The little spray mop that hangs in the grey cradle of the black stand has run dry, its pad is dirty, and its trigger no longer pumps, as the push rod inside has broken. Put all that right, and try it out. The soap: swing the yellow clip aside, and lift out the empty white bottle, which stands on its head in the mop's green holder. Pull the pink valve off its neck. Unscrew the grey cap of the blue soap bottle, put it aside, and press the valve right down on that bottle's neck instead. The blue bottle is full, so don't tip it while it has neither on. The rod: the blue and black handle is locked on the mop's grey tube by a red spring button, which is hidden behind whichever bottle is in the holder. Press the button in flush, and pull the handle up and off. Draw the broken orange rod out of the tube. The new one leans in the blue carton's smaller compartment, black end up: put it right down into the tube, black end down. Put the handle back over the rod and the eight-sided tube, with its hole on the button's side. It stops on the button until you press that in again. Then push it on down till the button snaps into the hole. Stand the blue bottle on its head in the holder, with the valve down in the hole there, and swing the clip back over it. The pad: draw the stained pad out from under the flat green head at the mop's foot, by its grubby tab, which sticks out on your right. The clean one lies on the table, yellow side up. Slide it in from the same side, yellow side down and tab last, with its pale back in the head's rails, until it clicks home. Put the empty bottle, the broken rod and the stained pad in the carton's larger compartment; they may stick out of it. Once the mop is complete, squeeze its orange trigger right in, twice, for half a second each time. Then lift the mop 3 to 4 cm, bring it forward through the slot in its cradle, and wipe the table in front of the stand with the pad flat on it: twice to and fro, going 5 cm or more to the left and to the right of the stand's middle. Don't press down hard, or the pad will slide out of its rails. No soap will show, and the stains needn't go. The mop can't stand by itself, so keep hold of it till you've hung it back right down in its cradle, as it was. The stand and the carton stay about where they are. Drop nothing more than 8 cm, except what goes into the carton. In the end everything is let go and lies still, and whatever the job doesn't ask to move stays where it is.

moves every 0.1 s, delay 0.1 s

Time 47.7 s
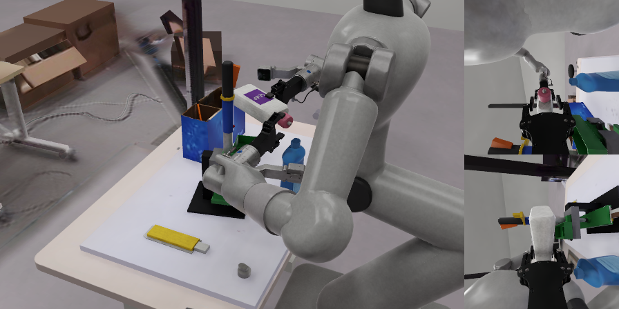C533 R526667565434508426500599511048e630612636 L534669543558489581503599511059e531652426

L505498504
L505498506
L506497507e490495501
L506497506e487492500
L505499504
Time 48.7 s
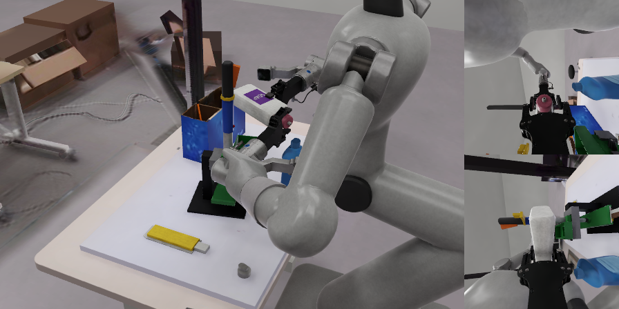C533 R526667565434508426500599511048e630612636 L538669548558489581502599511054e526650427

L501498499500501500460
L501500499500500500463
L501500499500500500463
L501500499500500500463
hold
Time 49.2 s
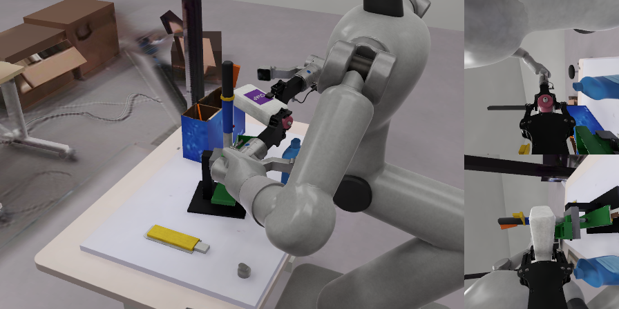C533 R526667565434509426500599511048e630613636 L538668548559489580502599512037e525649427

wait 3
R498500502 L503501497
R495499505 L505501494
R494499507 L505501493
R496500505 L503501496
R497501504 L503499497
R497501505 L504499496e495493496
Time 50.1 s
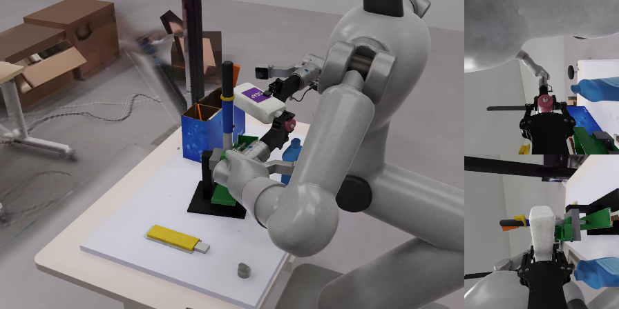C533 R524666567434508426500599510048e630613636 L540669546559490580502599511037e525648425

R496501506 L504499495e495492495
R495501506 L503499495
R497501504 L502498498
R499502502
R500503501
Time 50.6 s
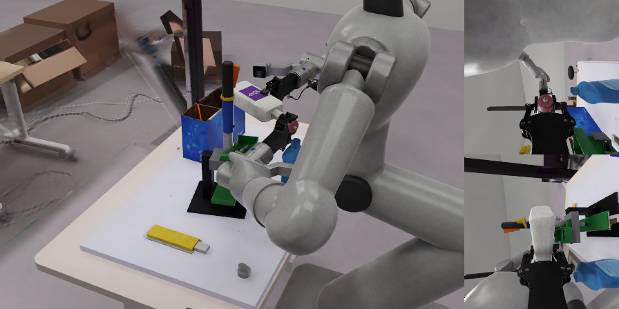C533 R523666568434508426500599510048e629613636 L541669544559490580502599511037e525645423

R500502501
R500502501
R501502501
R501502501
R500502501
R500502501
R501502501
R501502501
R500502501
R500503501
R501503501
R501502501
R501502501
R501502501
R500503501
R500503501
R500502501
R501502501
R501502501
R501502501
R500502500
R500502500
hold
R494505510504503501490
R488509520508505502490
R477512539514510504490
R470514552519514506490
R470512560522517508490
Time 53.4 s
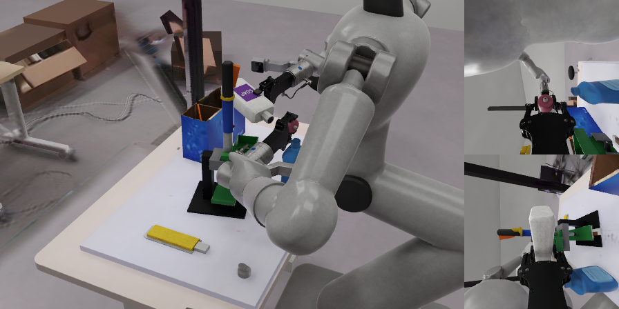C533 R516670579426515434498597525048e629612637 L542669544559490580502599512037e525645423

R472508562523519508490
R478502562525520507490 L498501500497499496490
R484497560525520507490 L497501500493499491490
R492491556525520507490 L496506498487499486490e495492496
R497489554526520505490 L495507498484498482490e493489494
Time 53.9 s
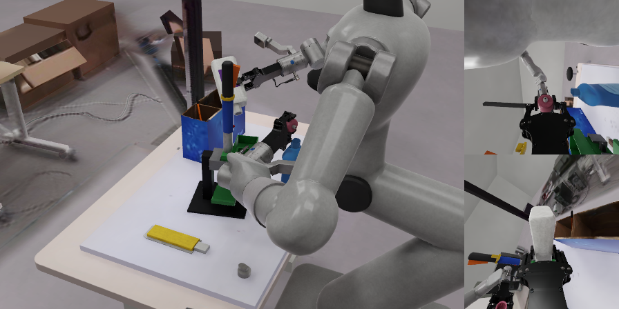C533 R505672611407525474502577564048e632608636 L540669545556489582512599505037e525645423

R502489552526518504490 L497511498482497480490
R504490551527517504490 L500512498481497479490
R502499553526518504490 L502513499480497479490
R498505553524518505490 L503513500480497479490
R496508541517515503490 L504511501480497479490
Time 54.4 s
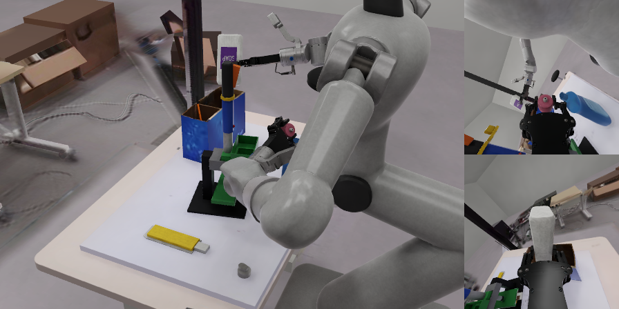C533 R505667639403519518524538589048e633606636 L539674545548498588549584475037e522639420

R496508529512511502490 L504508501480497479490
R497513512506505502490 L502504502481496479490
R498520501 L501501503482495479490
R498527494 L502502503482494479490
R497528493e494525495 L503504503482494479490
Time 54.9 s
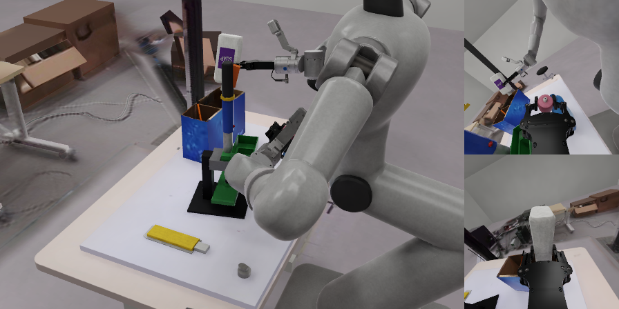C533 R504673648406512532534526590048e628616636 L540677546542512590579544457037e519634418

R497530493e494526494 L505508502483495479490
R499533493 L506511502484495480490
R499529494 L505511501487496485490
R498524494 L505507501491498490490
R499514496 L503503501496499495490e504504500
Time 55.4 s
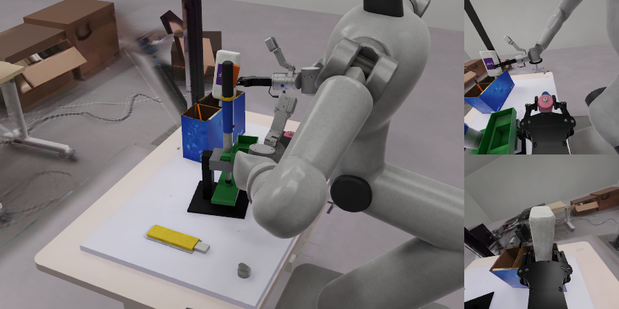C533 R502686645406512532534526590048e624626634 L541682547539525589591503459037e519632417

R500506498 Le504504499
hold
hold
hold
R501501500500500500524
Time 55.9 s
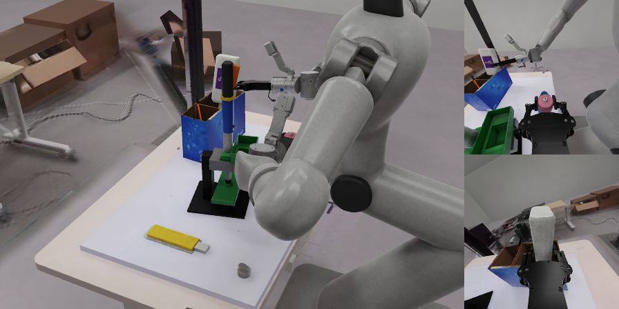C533 R502688644406512532534526590048e623628634 L542682548539526588591500460037e520633417

R501501499500500500524
R501501500500500499521
R500501500500500499506
R501501501
hold
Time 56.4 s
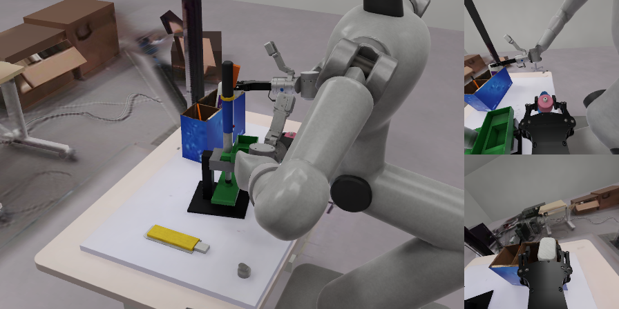C533 R502689644406513532534526590071e624628634 L542682548539526588591500459037e520633417

hold
R506490499
R511480498
R519478487502494500500
R524480477503488500500
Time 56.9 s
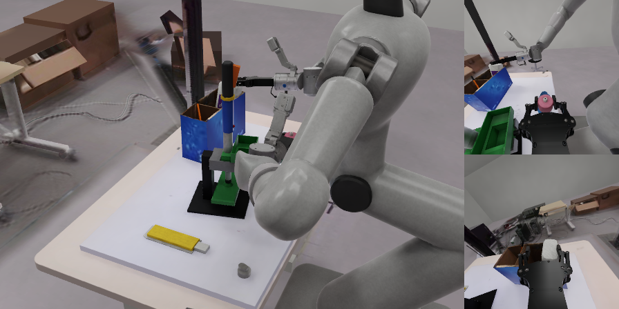C533 R504683642405512530533526591071e626624634 L542682548539526588591500459037e520633417

R532496462505479499500
R537509452507473500500
R541524452507473499500
R541531454506474499500
R542534455506475498500
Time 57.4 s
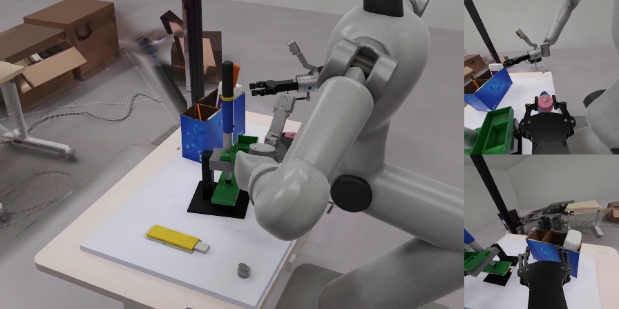C533 R520684620401509490491516598071e632614635 L542682548539526588591500459037e520633417

R541535456506477498500
R541533455505477499500
R541530452505476499500
R539527450505476499500
R536525448504476500500e502518494
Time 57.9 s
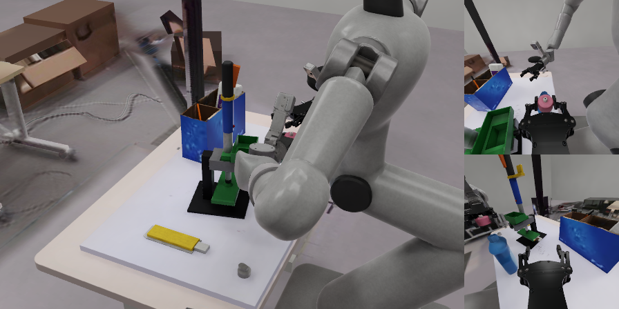C533 R540699595415514449449506586071e632619634 L542682548539526588591500459037e520633417

R532524448503477501500e501522492
R529525449503478500500
R521519460502483500500
R512512472501489501500
R505507486501495501500
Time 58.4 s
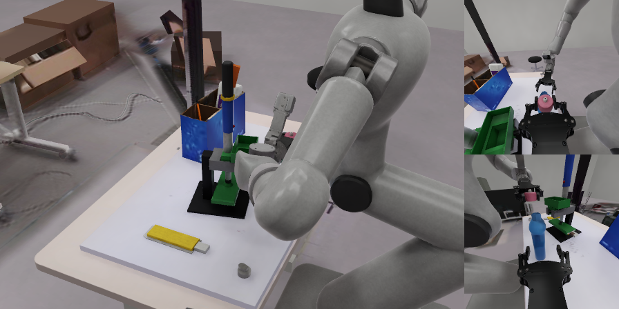C533 R554709571440517422421501561071e631628631 L542682548539526588591500459037e520633417

R501502496
R499501501
hold
R491503490500499500500 L505504513
R484505482 L509508524
R485502484 L507506520
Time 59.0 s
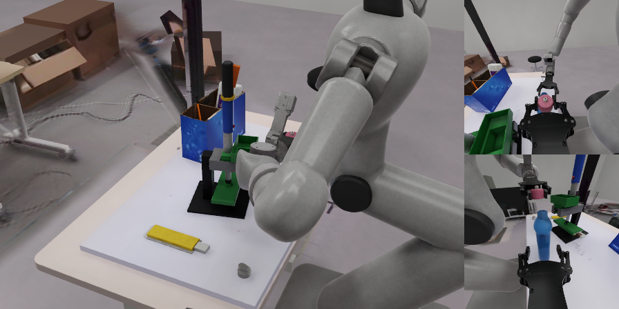C533 R553712566443517420419500558071e630631630 L543683551540526588591500459037e520636419

R489501489500499500500 L505506516
R491502490 L504507516
R491501490 L505506516
R492500492 L504505512
R494500495 L502504509
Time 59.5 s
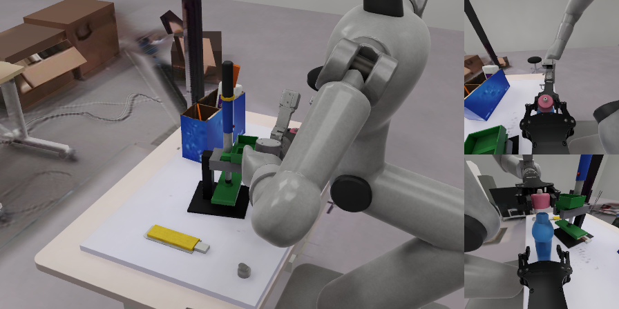C533 R549713561444518419418500557071e628635629 L547686559540525588591500459037e519644426

R495500495 L500503504
R495501495 L499502501
R494501494 L499502500
R494501494 L499502500
R494500495 L499502500
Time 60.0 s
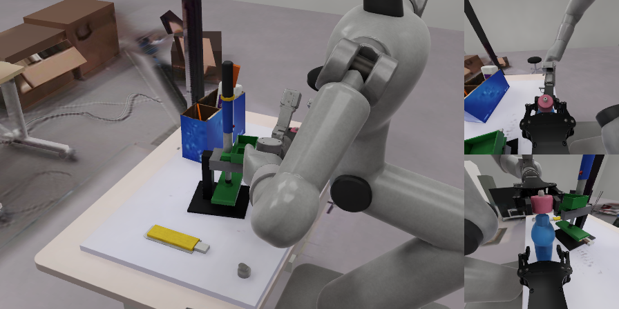C533 R547713558444518419418500557071e627636628 L548686561540525588591500459037e519645427

R495500495 L499502500
R496500497
R497500498500500501460
R498500500500500501460
R498500501500500500460
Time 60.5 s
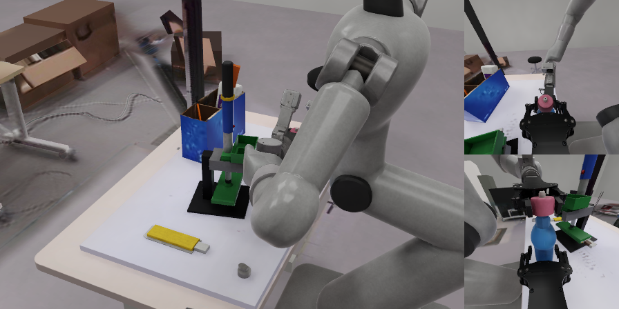C533 R546713556444517419418500557054e626637628 L547686561539526588591500459037e519645427

R498500501500500500460
R499500500500500500460
R499500500500501500460
hold
hold
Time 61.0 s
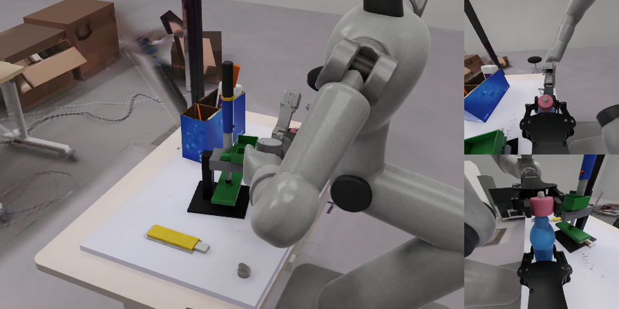C533 R545713557443517419418500557047e626638628 L547687561539526588591500459037e519645427

hold
hold
L500502500
L501505499
L501506499
L501506499
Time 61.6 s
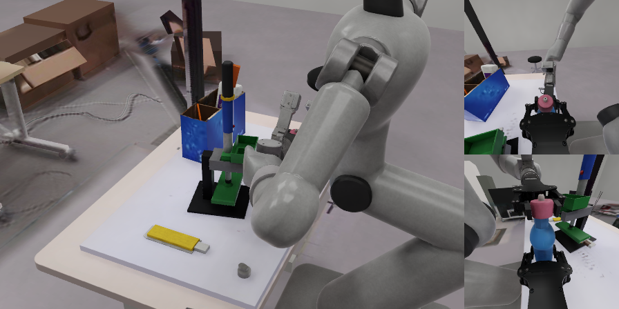C533 R545713557443517419418500558047e626638628 L547688561539526588591500459037e519645427

L500504498
L499504497
L499504496
L498504496
L498505495
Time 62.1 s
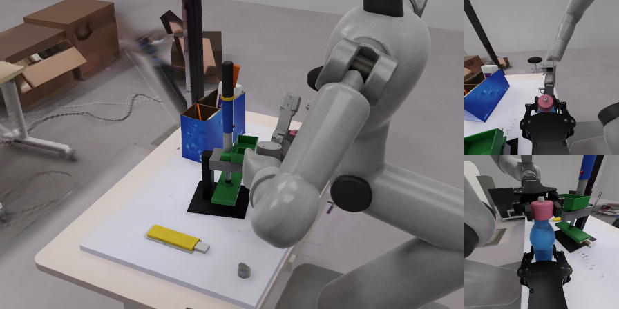C533 R545713557443517420418500558047e626638628 L547688560539525589591500459037e519646427

L498505495
L498504496
L498503498
L498503498
L498503498
L498503498
L498503498
L498503498
L499503498
L500506499
L501508500
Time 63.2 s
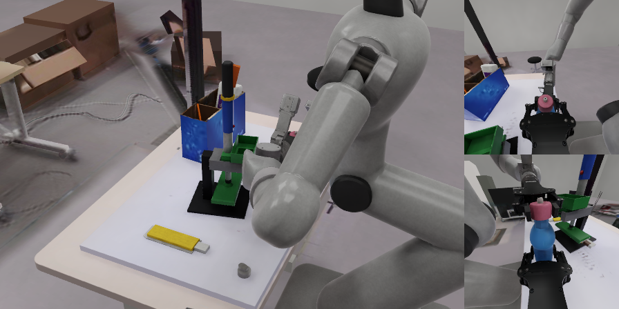C533 R545713556443517420418500558047e626638628 L547689560540525588591500459037e520645427

L501511501
L501510501
L501508500
L501507500
L501506500
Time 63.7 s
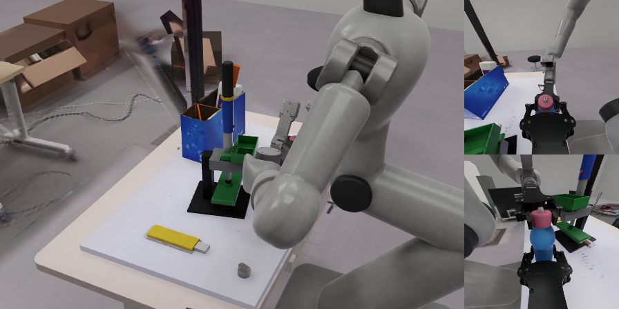C533 R545713556443517420418500558047e626638628 L547692560539525588591500459037e520647428

L501506500
L501507500
L501508499
L501508499
L501507498
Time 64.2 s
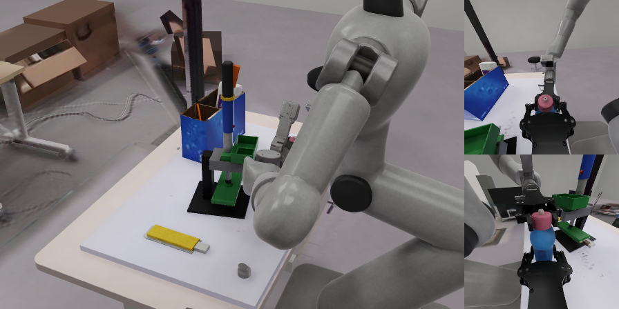C533 R545714557443517420418500558047e626637628 L547693560539524589591501459037e520647429

L501507498
L501507498
L501507498
L501507498
L501507498
L501507498
R500499499500499500521 L501507498498500501520
R500499499500499500521 L501507498498500501520
R500500500500500500519 L501507498498500500517
R499502502500501500505 L502499500
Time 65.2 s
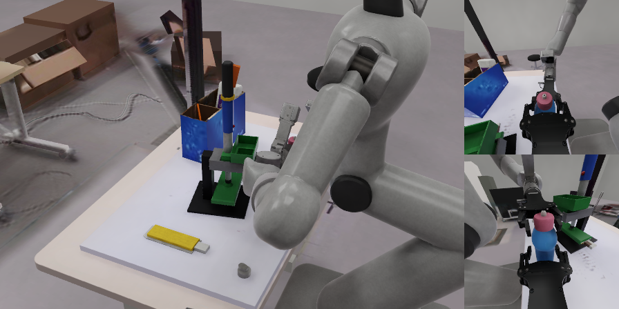C533 R545713556444517419418500557065e626637628 L547696560539527588591501459053e520647429

R499502502 L502498500
R500502502 L502498501
R500502502 L502497501
R506500511 L499492493
R512498520 L496487485
R517494533 L488476477501499500500
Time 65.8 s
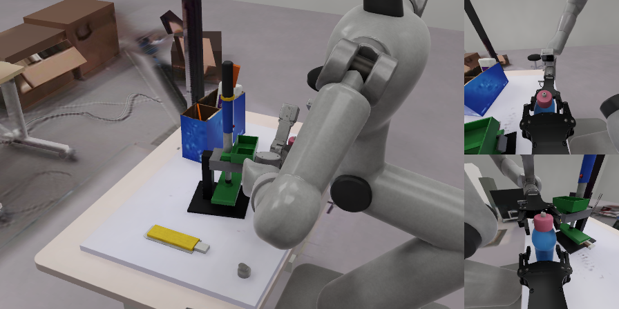C533 R546712558444515419418500557067e627636628 L546695558539527588591500460055e520645427

R518489539501499499500 L483466473502498501500
R500474538502496501496 L471462473503497499500
R481461533502495502500 L463463476504496497500
R464452528500494503491 L454473474504496499500
R458453525498492502493 L453481471503497500500
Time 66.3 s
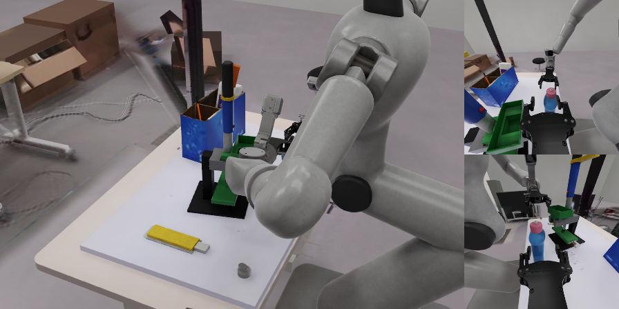C533 R547699572449514415414500551063e627627633 L532680545535522591594499465055e520630416

R447466506495492502486 L447487472502495501500
R440479489493492502490 L445487476502494502500
R439482474495490504490 L446489488502493501500e502497498
R439480471500489506495e451531488 L448490498502493501500e500507503
R440481474502488504500 L462493506502494500500
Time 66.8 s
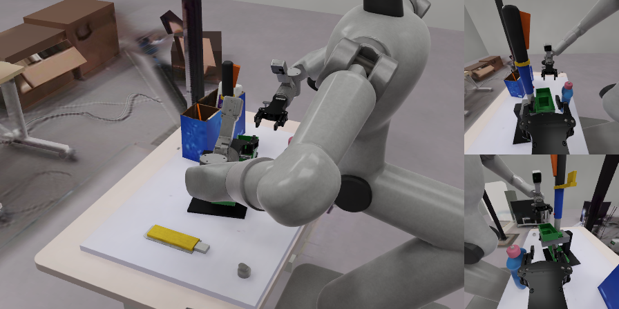C533 R523686570464507407407501536047e612635632 L505673534525519595597500474055e520622412

R441484477501489501500 L473495508502495499500
R452489484501492500500 L488495507
R464493488500494500500 L497497503
R481498495 L502498502
R491498498e489496499 L502498502
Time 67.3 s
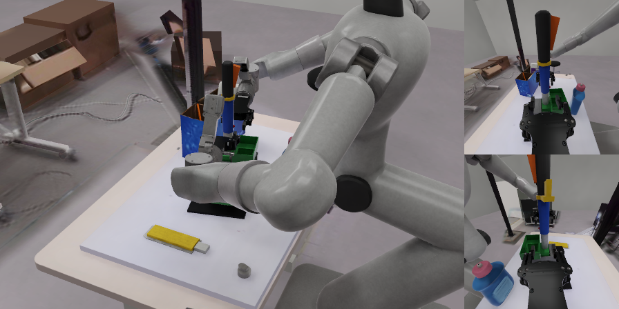C533 R501681561480508402402500520045e589642626 L495672536520518596598500480055e519625413

R498501501e497495503 L502497502
R498501503 L502497502
R497500504 L502498502
R498500504 L502498502
R498501503 L502497502
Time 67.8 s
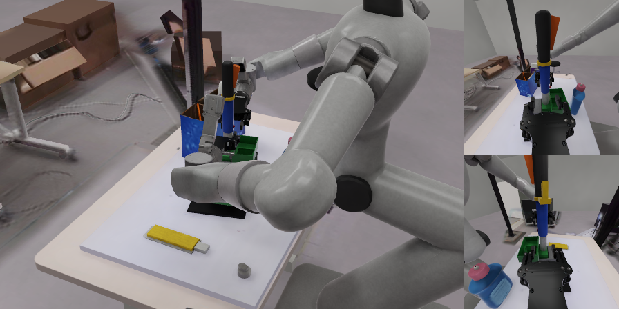C533 R500681560481508402402500519045e586641625 L495672536520518596598500480055e519625413

R498501503 L502497502
R498501502 L502498502
R498501502 L502498502
R499501502 L502497502
R499500502 L502497502
R499500502 L502498502
R498501502 L502498502
R498501502 L502497502
R498501502 L502497502
R498501502 L502498502
R498501502 L502498502
R498500502 L502497502
R499500502 L502497502
R499500502 L502498502
R499501502 L502498502
R498501502 L502497502
R498501502 L502497502
R498501502 L502498502
R496502490 L505499513
R495503479501499500500 L507499523501499500500
R497502479 L508497521
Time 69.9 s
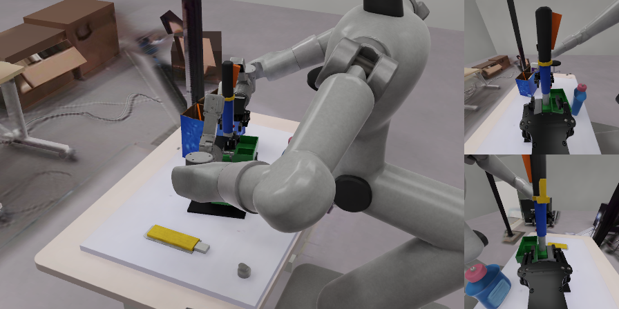C533 R499681558480508402402500520045e585642625 L495673539519518597598500481055e518626414

R496501484 L508498517
R496501486 L506500516
R497501486e492496500 L506499516
R499501490e493494501 L505498511
R498500494 L504498509
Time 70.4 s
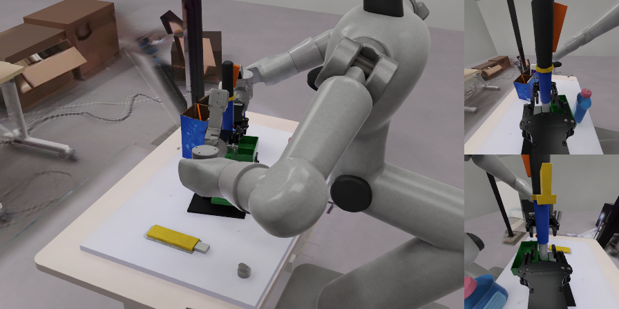C533 R498682550481508402402500519045e583642624 L498673546518518597598500481055e517631418

R497500495 L503499509
R498500494 L504499509
R498501494 L503499508
R498501494 L503499507
R498501494 L503499507
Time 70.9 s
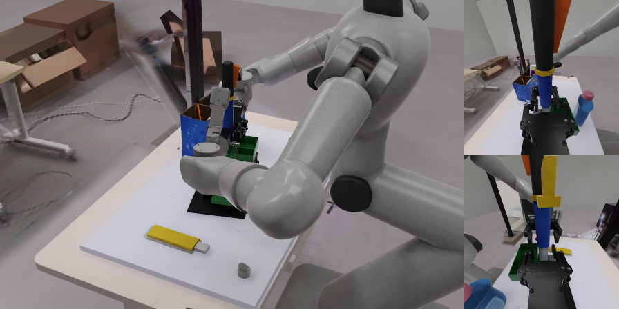C533 R497682547482508402402499518045e581642624 L498674550519517597598500481055e517633419

R499501496e494495501 L502499506
R500501498500500499460e495495501 L502499504500500500460
R499500501500500500460 L502499502500500500460
R498500502500500500467 L503498501501500500460
R500501501500500500477 L501498501501500500472
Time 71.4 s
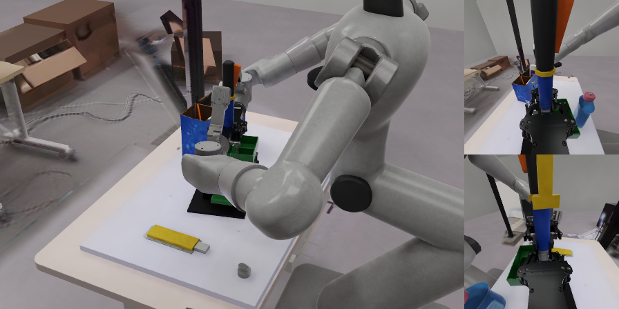C533 R497682545482508402402500519024e580641624 L499674551518518597598499481029e516634420

R500501501500500500477 L501498501501500500472
R500501501500500500477 L501498501500500500472
L501498501
L501498501
L501498501
L501498501
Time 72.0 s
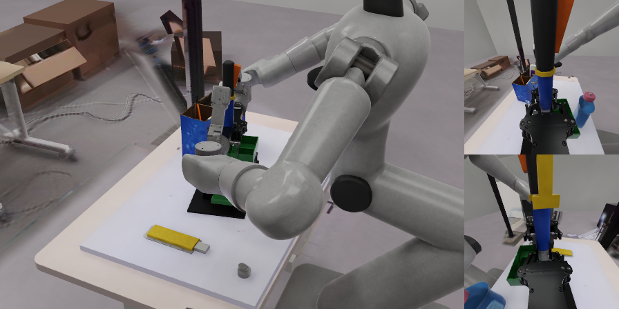C533 R497682545482508402402500518024e580641623 L499674551518518597598499482029e516634420

L501498501
L501498501
L501498501
L501498501
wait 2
L500491500
L500485500
L500480501
L500479501
L500474500
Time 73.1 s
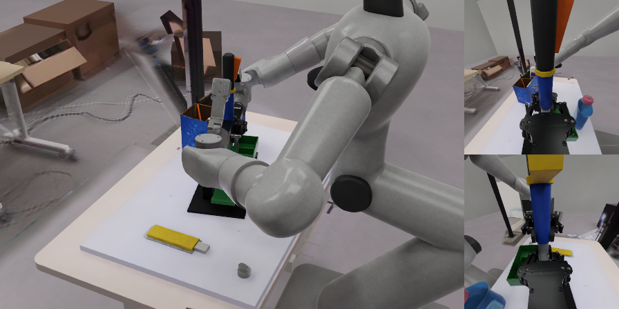C533 R497682545482508402402500518024e580641623 L499668551518518597598499482029e516631419

L500468500
R500500500501500500521e497494503 L500454499
R500500500501500500521e497493503 L498446499
R500499501500500500518 L488454486501506502490
R498496500499500500505 L479468474501511502490e498491498
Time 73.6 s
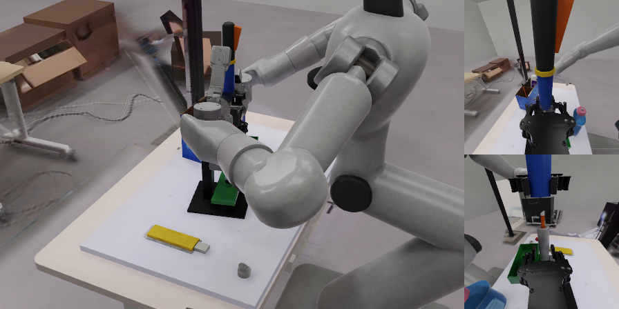C533 R497683545482509402402500518042e579639624 L500647551521517596598499479029e515624416

R499487499501500500500 L463481462499513501490e494500504
R499477498502500500500 L459485457499516500490
R499462499504500500500 L463489465500512500490
R499454500505500500500 L471491475501508500490
R498456501505500502500 L485496487500504500490
